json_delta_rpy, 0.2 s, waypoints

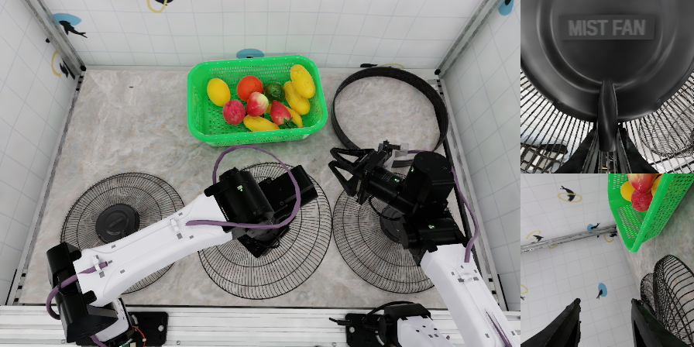R 319 -159 239, 64 73 -25, -29 -7 -95, 35. L 174 -30 185, 6 -20 -98, 71 -68 18, 12. Camera -1 -5 857, 42 0 -91, 1 -100 0

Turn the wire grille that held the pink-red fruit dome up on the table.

{"right": {"position": {"x": 28.9, "y": -58.4, "z": -60.3}, "rotation": {"roll": -17.5, "pitch": 11.9, "yaw": -15.9}, "grip": 0.39}, "left": {"position": {"x": 45.6, "y": -17.1, "z": -58.3}, "rotation": {"roll": 17.1, "pitch": -4.3, "yaw": 0.4}, "grip": 0.00}}
